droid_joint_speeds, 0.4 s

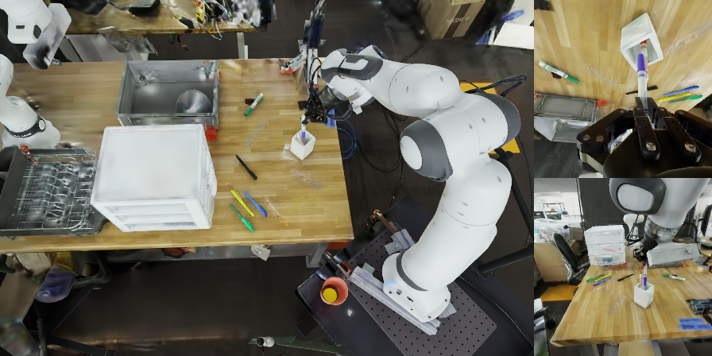R joints -1 17 -17 -120 55 129 -120, 600 -79 205, 26 48 -84, -88 47 -1, 14. Camera 114 499 1229, 34 -28 -90, -62 -78 1

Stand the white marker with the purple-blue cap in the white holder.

[-0.03, 0.15, 0.04, 0.01, 0.13, 0.06, -0.15, 1.00]
